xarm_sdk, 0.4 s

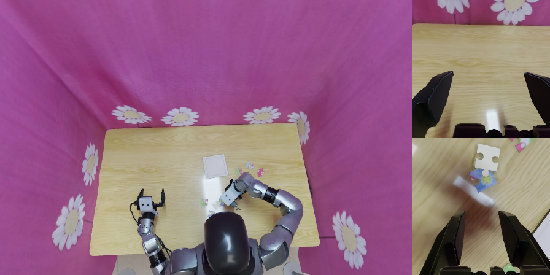R 234 -58 43, -13 30 -94, 80 60 8, 36. L 271 278 99, 94 -9 -31, -9 -100 2, 82. Camera 53 55 1151, 39 -3 -92, -9 -100 -1
right.set_servo_cartesian([234.3, -57.9, 42.9, 174.9, -18.7, 128.5])
right.set_gripper_position(379)
left.set_servo_cartesian([271.1, 278.3, 99.5, 177.0, -71.7, -2.4])
left.set_gripper_position(850)

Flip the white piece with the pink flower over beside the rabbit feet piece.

right.set_servo_cartesian([216.0, -25.6, 39.0, 176.3, -33.4, 124.9])
right.set_gripper_position(369)
left.set_servo_cartesian([271.4, 278.2, 99.4, 176.9, -71.7, -2.3])
